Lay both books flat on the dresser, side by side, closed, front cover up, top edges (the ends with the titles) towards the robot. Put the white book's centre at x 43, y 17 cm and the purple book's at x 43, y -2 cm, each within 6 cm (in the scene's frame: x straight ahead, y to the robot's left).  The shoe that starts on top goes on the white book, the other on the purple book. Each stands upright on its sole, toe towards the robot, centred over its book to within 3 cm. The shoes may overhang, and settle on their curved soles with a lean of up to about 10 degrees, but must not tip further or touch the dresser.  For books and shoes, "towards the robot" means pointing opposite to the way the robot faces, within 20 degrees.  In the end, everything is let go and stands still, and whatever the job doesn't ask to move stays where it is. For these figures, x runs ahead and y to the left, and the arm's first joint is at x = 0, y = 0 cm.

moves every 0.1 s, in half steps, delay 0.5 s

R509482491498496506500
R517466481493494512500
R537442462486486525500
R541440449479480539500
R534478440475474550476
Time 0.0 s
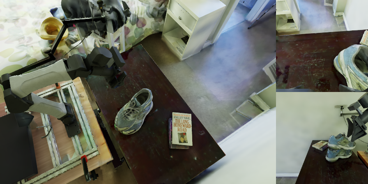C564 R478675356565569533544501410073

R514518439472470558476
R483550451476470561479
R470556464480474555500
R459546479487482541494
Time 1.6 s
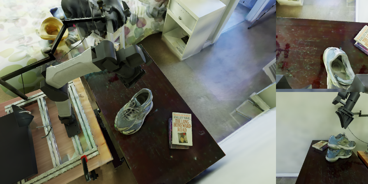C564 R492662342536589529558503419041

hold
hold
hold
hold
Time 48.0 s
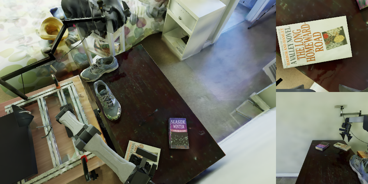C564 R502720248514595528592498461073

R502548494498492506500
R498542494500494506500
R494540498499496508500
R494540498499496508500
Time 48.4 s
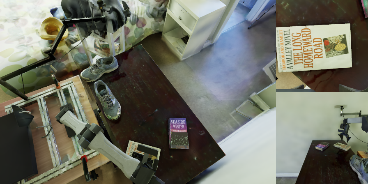C564 R506724251510595528596499472073

R494540498499496508500
R499524508500498504500
R507502516500498500500
R512488533502498496500
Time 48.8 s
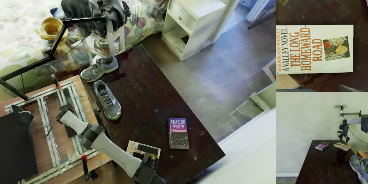C564 R507726251509596527597498475073

R517480543502500494500
R519478553504500494500
R522468558503502490500
R525468574505502492500
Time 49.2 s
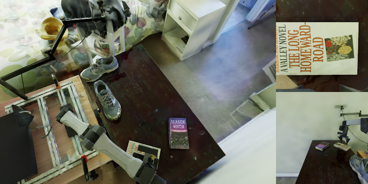C564 R506729251506596527597501476073

R526470586505504492500
R534472594505500492500
R536474599505498490500
R536476599505492492500
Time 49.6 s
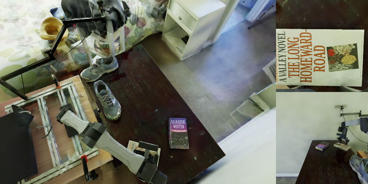C564 R507732256504596528598502478073

R534476596507486492500
R534478596507482492500
R528478598506480494500
R523480600506480494500
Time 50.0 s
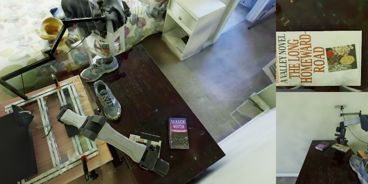C564 R510731267504596527598502480073

R519478600506478496500
R513480601508478497500
R509480603508476497500
R503482602508476499500
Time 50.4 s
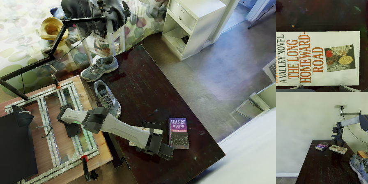C564 R515730280502596527599501489073

R501480600508476499500
R497480604508474499500
R493482606508474499500
R489480606508474499500
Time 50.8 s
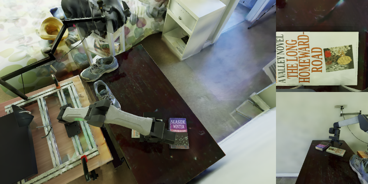C564 R519730293500596527600500501073

R487478603508474499500
R485478603508474499500
R481478603508476499500
R477478601508476499500
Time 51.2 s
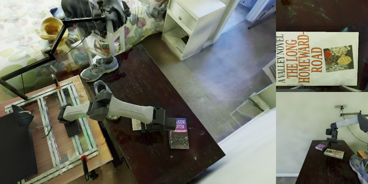C564 R520730306496596527599500514073

R475478601508476499500
R471478598508482499500
R466480596508490499500
R460482596508496499500
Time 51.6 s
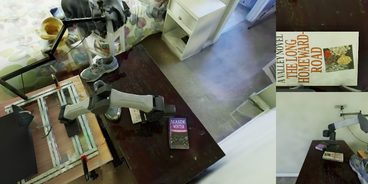C564 R519731320492596526596501528073

R458480595508502499500
R458480595510504499500
R460480596510506499500
R460480594510506499500
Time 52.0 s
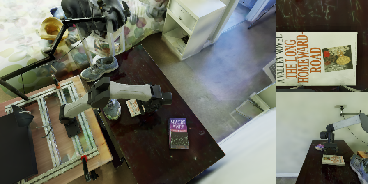C564 R517730334488596525592501539073

R462480596510506499500
R460480596510508501500
R460480596510508501500
R458480593510508501500
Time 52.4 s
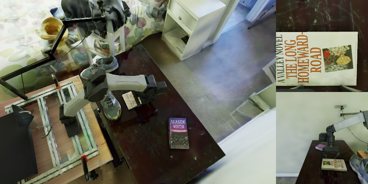C564 R511730346488596524590501543073

R458480593510508501500
R456484591510508501500
R456488587508508503500
R461496578508506505500
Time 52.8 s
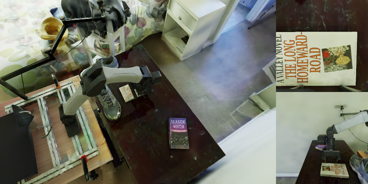C564 R506730359488596524590501543073

R463504568508506507500
R472502554508506505500
R479502545508506505500
R486502531508506505500
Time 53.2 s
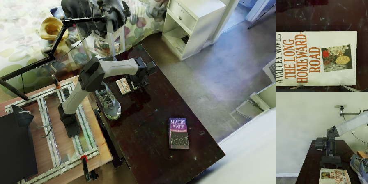C564 R500731371488596524590501543073

R490502523506506504500
R493502520506504504500
R493502518506504504500
R493502518506502504500
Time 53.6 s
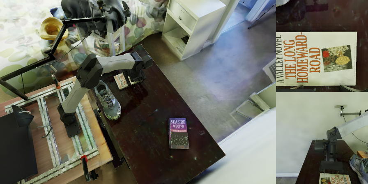C564 R496730379488596524591501542073

R493502518506502502500
R493502518506502502500
R493502516506502502500
R495502510
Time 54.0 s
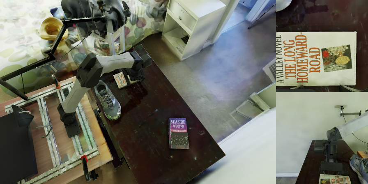C564 R495731381488596524591501541073

hold
hold
R500502494
R500502494
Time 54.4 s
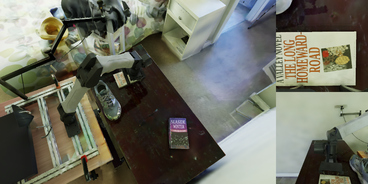C564 R495731382487596526592501540073

R501502492
R501502492
R499502492
R498502494
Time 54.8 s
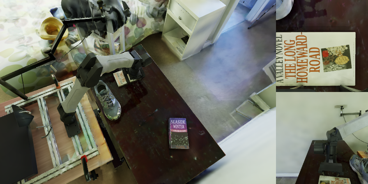C564 R494731384487595528592501540073

R500500494
R500496496
R500496496
R500496496
R502480494
R503462492
R505424486
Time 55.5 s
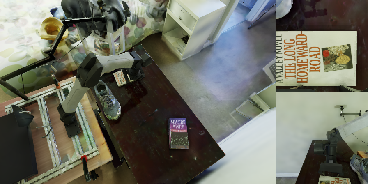C564 R494731383487595528592501540073

R511388487
R533380458507522492500
R545388425513546489500
R554412387517576487500
R564428374521594483500
R578440381526604478500
R587446392528608474500
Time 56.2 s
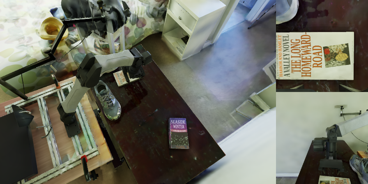C564 R495724383486595527592503539073

R595446396528608470500
R599444394528610468500
R604444383526610468500
R607442371524608468500
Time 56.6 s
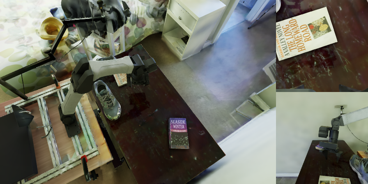C564 R501715364500594534600499504073

R607446361522606467500
R606448355522606469500
R597454360520600473500
R593462368520594475500
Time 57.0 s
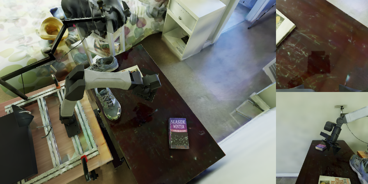C564 R512713345527590535587494450073

R586468389516580477500
R572476405513570481500
R555480431511552487500
R543480449509538489500
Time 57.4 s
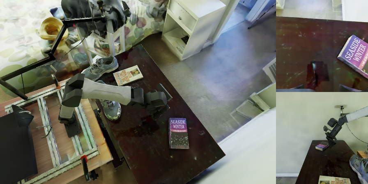C564 R525710323552582522548493412073

R530478468505524490500
R521480481501516490500
R517482487499510492500
R517482489499506492500
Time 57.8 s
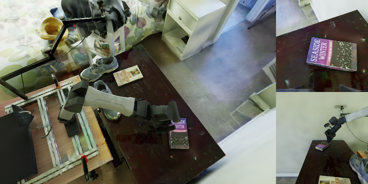C564 R535708306563577504510497401073

R515484491498504494500
R513484491498504494500
R513484491498504494500
R511488493
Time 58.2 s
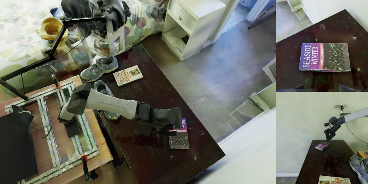C564 R538708302565576500499500400073

R506492494
R502496496
hold
hold
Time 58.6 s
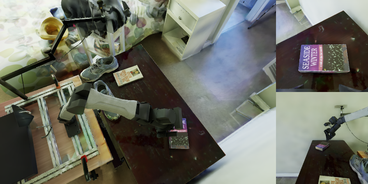C564 R539707302566575498497500400073

hold
hold
hold
R522506501500498498500
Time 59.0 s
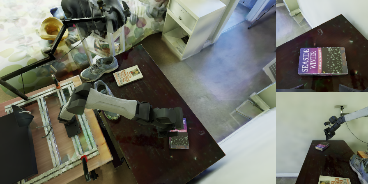C564 R540705301568574497496500400073

R544508501500498494500
R582516501499498486500
R608526505499498480500
R628528506500496476500
R636526509500496472500
R624524510500496472500
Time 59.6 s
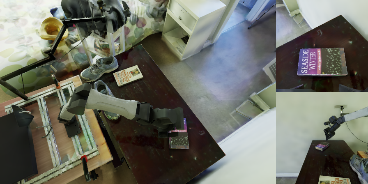C564 R542705301568573497496500400073

R609522515500496474500
R577538517501496484500
R551556519500496494500
R525574520502496504500
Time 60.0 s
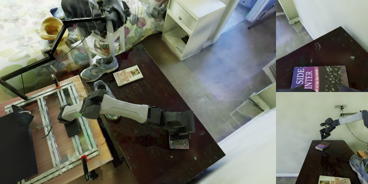C564 R559710298575566496496499400073

R511582521501496508500
R501574520501496510500
R495562520501496510500
R497534520502496506500
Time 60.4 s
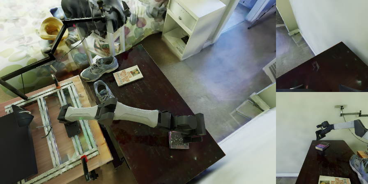C564 R576715297583556495495499400073

R499514520
R501504520
R501504520
R497512520
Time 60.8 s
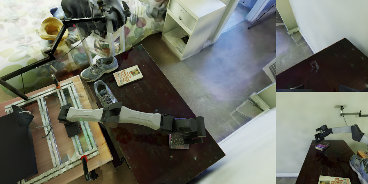C564 R579726297582557496496499400073

R493520522502496506500
R491524519501496508500
R491522515502496506500
R491520507502498506500
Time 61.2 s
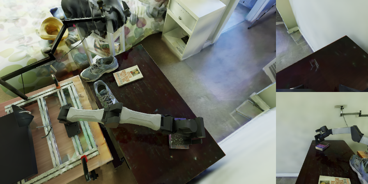C564 R580727297582557496496499400073

R494514500
R498502496
R500494496
R502494496
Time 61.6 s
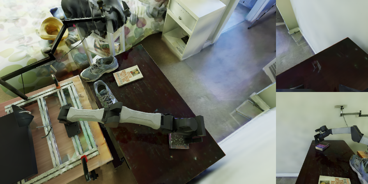C564 R580727299582557497497499400073

R502494498
R502494498
R502494500
R502494500
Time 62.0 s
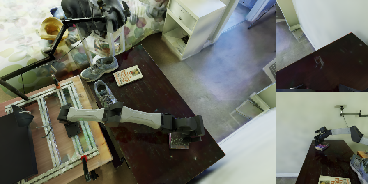C564 R579730300581559498498500400073

R502494500
R502494500
R502494500
R494502500500500502500
R488508499499500508500
R470510500499500514500
R454508501501500522500
R436508500500500532500
R424504501499500540500
R411502506499490542500
R403500512497482542500
R397498515495472544500
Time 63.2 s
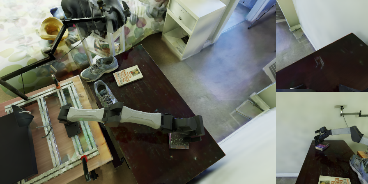C564 R578730300581559498498500400073

R397496513493464542500
R399496507493460542500
R393498505491458542500
R390498499489456543500
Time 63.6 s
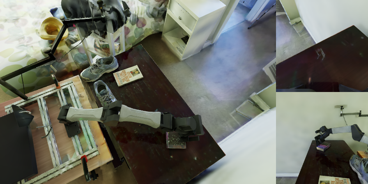C564 R572730301574567500500500400073

R386500494487456543500
R384500490485454541500
R383500484485452539500
R381502478484452537500
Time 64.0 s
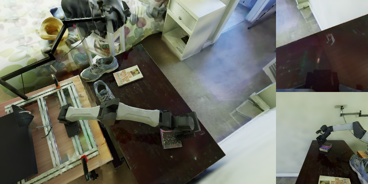C564 R562729304563577510515500401073

R386502472484454535500
R388502467482454535500
R390502461480454533500
R393500455482454527500
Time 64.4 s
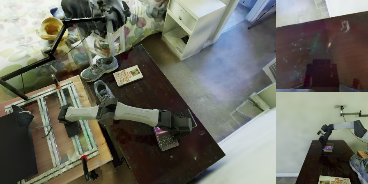C564 R551729305549585518536499407073

R391500451485452521500
R398498443487452515500
R408494438487452511500
R420492433489452507500
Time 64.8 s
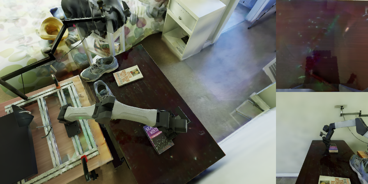C564 R540729304535591523555499417073

R426494433490452505500
R432494431490458503500
R437492430490466503500
R448492436490478505500
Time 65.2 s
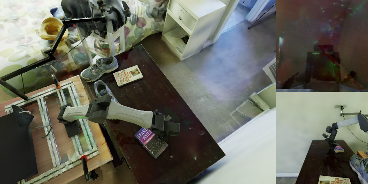C564 R527730301523594527573501432073

R460492443490486505500
R471478458490492505500
R476462470488494505500
R481428479488496505500
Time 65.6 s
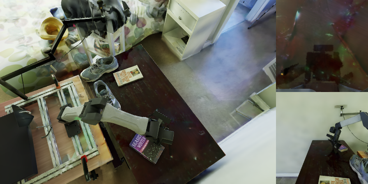C564 R519730294518593531585501448073

R487396485490498505500
R481392453490502501500
R471408424492502499500
R447452390494504504500
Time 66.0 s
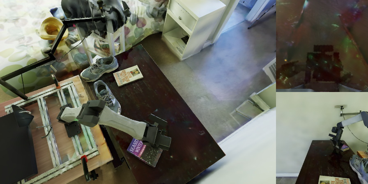C564 R515730290515593533589501454073

R437476368494504506500
R443490366494500502500
R452500377494496502500
R464510401494494502500
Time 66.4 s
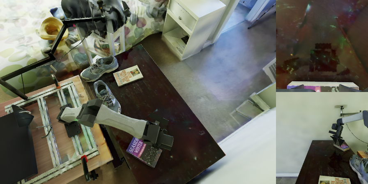C564 R515720287514594530589501454073

R469516420496492504500
R476512444496492504500
R483506457496492502500
R490500475496492502500
